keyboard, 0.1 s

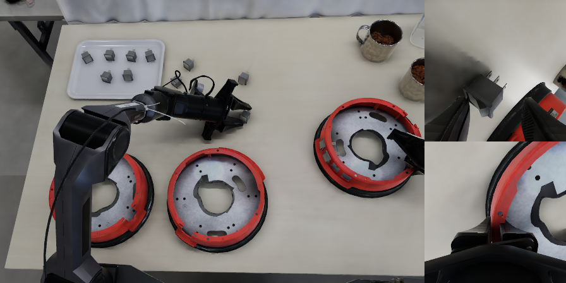R 394 797 258, 1 100 -3, -74 3 67, 9. L 20 820 416, 79 59 14, 44 -71 55, 43. Camera 853, -6 92 39, 100 7 0

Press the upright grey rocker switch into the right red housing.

R> x9
